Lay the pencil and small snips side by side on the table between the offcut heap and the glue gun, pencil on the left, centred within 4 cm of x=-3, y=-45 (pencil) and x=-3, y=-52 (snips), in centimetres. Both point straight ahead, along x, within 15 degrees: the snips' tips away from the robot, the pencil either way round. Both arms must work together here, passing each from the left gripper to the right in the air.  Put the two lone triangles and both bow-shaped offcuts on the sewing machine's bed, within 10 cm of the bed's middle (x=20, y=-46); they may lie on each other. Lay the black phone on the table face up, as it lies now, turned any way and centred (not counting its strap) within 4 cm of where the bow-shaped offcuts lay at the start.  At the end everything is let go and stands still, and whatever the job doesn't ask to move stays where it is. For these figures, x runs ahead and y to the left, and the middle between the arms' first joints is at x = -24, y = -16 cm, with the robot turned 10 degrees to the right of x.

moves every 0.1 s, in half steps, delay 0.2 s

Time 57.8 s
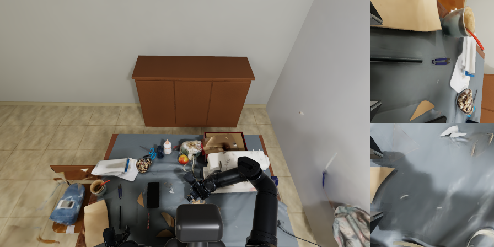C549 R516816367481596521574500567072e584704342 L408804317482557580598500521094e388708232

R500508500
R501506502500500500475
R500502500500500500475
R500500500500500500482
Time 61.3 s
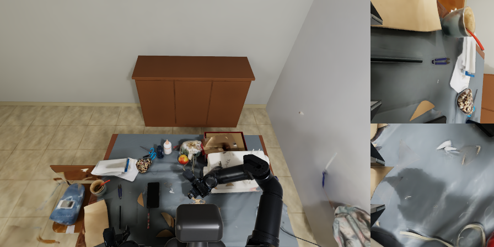C549 R515802365481596520574500567054e589698340 L408804317482557580598500521094e388708232

R499464498
R498474501
R498486504
R500492506
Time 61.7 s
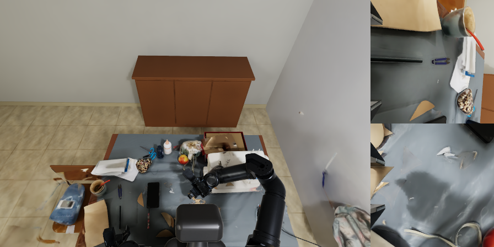C549 R515797363481596520574500567054e590696340 L408804317482557580598500521094e388708232

R500494506
R500494506
R500494506
R498494504
R500496503
hold
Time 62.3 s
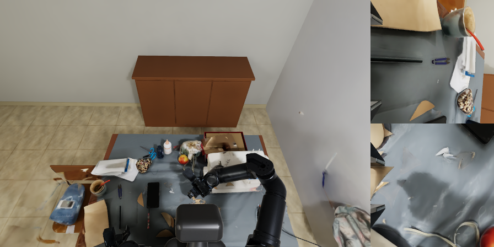C549 R515797364481596521574500567054e591695340 L408804317482557580598500521094e388708232

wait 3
R515498503504496499500e507488496
R555492506515484493500e521458487
R603484504523472483500e536422472
R631470493526466481500e546400455
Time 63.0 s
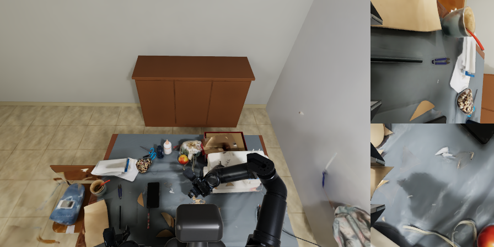C549 R519796364481595525570496571054e593690337 L408804317482557580598500521094e388708232

R631462478523466483500e550398444
R609462465515472487500e543414442
R570472472506484492500e527444458
R531486490502494496500e512474480
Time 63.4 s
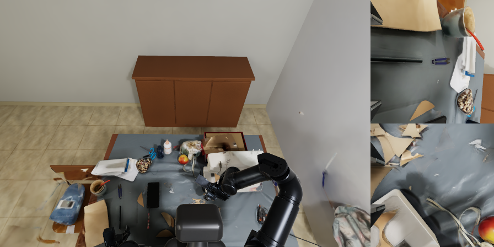C549 R542790360484592535550477584054e600676331 L408804317482557580598500521094e388708232

R508496501
hold
hold
hold
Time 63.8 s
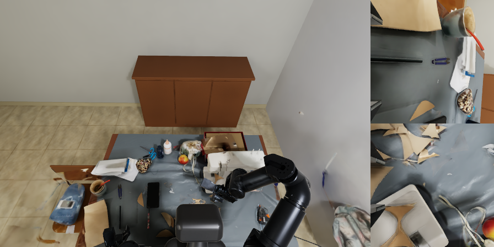C549 R546788359485592535547476585054e603670326 L408804317482557580598500521094e388708232

R507502505503498500500e502500499
R523504520509494498500e503496495
R544504536513490494500e507490489
R566504546516484491500e508484485
R580502550518480490500e512480480
R589500545517478489500e513478478
